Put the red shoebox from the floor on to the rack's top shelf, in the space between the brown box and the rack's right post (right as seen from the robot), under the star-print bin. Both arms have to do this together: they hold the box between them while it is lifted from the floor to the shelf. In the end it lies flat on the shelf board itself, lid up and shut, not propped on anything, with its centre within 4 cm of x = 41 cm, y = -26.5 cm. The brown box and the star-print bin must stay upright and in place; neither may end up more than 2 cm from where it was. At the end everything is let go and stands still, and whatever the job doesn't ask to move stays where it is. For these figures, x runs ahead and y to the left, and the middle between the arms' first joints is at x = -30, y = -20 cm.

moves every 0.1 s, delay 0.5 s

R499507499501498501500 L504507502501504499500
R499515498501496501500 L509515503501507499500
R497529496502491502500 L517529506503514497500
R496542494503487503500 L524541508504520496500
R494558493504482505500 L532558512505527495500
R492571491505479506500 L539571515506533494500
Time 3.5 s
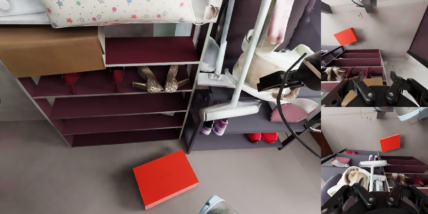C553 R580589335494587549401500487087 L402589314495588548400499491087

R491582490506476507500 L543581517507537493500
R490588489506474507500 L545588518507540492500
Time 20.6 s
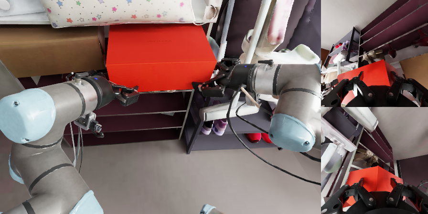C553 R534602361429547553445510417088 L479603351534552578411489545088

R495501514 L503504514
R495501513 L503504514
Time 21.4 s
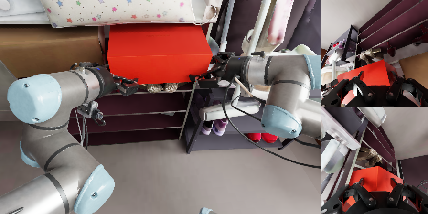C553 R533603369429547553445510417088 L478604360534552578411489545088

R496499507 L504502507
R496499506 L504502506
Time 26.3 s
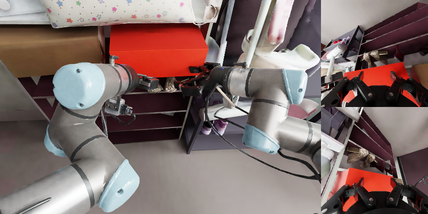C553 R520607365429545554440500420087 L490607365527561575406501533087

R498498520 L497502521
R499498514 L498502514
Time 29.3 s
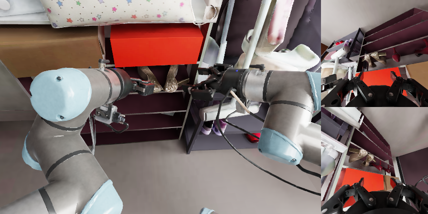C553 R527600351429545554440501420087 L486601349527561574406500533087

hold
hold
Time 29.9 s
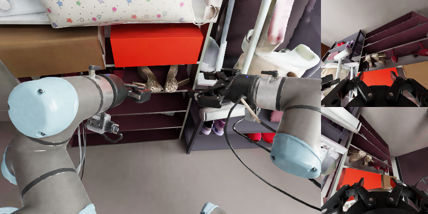C553 R529599347429545554440500420087 L485600344527561574406500533087

hold
hold
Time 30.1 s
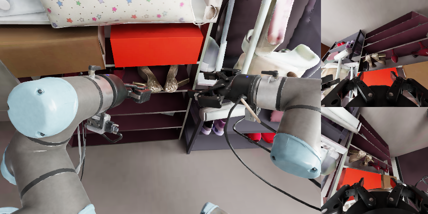C553 R529599347429545554440500420087 L485600344527561574406500533087

hold
hold
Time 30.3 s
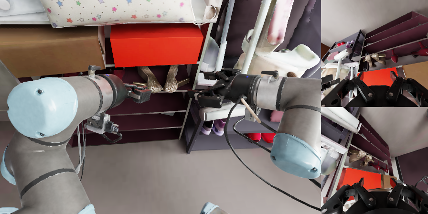C553 R529598347429545554440500420087 L485600344527561574406500533087

hold
hold
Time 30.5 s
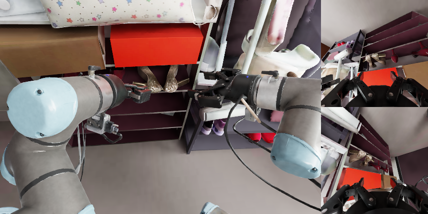C553 R529598347429545554440500420087 L485600344527561574406501533087

hold
hold
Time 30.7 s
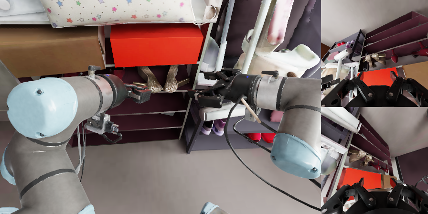C553 R529598347429545554440500420087 L485600344527561574406501533087

done
